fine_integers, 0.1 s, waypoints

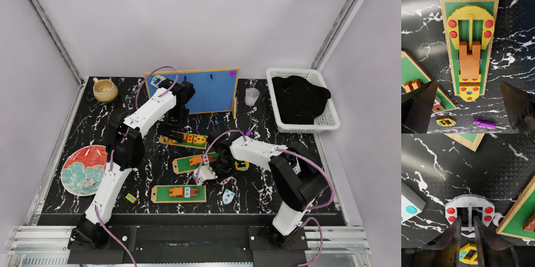R 231 -133 15, -12 19 -98, 86 50 -1, 14. L 405 39 69, 2 12 -99, 99 -16 0, 84. Camera -124 -21 889, 54 -2 -84, 0 -100 2
23107,-13293,1525,-14648,-25523,-1558,1440,40541,3946,6916,-23357,-19834,-1408,8353

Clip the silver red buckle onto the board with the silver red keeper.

23105,-13793,2525,-14676,-25612,-1727,1360,40541,3946,6916,-23389,-19838,-1396,8400
